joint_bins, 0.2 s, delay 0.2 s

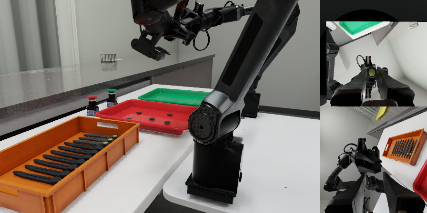R joints 15 62 -45 83 61 -30, 188 -43 317, 21 96 -21, 40 -27 -88, 31. L joints -18 71 -45 -81 60 -55, 200 20 298, 11 -95 -30, 91 -2 42, 20. Camera -89 745 293, 39 -88 -27, -91 -41 0

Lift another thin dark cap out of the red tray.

134 134 121 106 125 135 80 130 133 119 157 127 116 38
